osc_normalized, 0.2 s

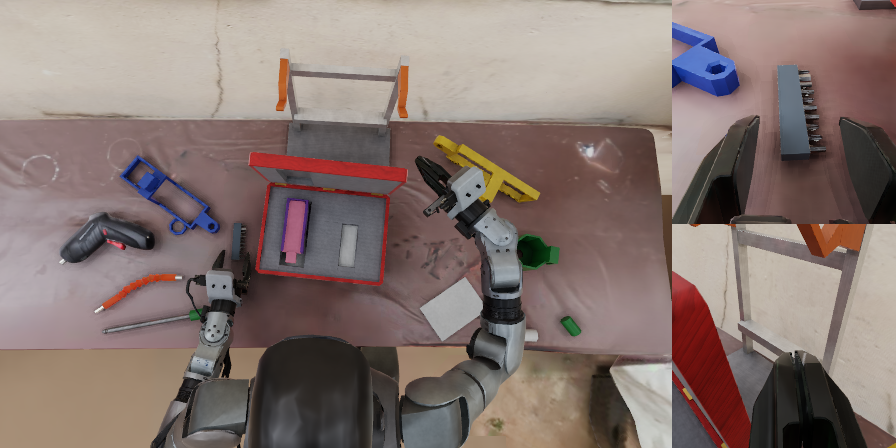R 382 -149 229, 74 67 -11, 67 -74 2, 0. L 228 203 22, 93 -6 -36, -7 -100 -2, 46. Camera 158 2 860, 17 -1 -98, 4 -100 2

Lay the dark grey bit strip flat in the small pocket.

[0.000, 0.000, 0.000, 0.000, 0.000, 0.000, 1.00, 0.027, 0.002, -0.010, 0.000, 0.000, 0.000, -0.10]
